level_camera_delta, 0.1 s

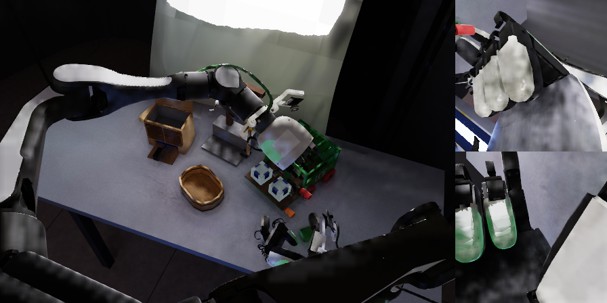R 136 804 453, 2 32 95, 100 -6 0, 89, tips 27 131 78, 29 18 88, 26 77 6, 42 73 -5, 58 70 -17. L 136 708 542, 8 100 4, 65 -2 -76, 25, tips 19 -93 72, 21 -47 86, 10 -74 11, 26 -74 1, 43 -74 -10. Camera 880, 0 77 63, 100 0 0

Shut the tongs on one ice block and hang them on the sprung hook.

R500500500500500500506t500499500i500500500 L498502501500500501476t500500500
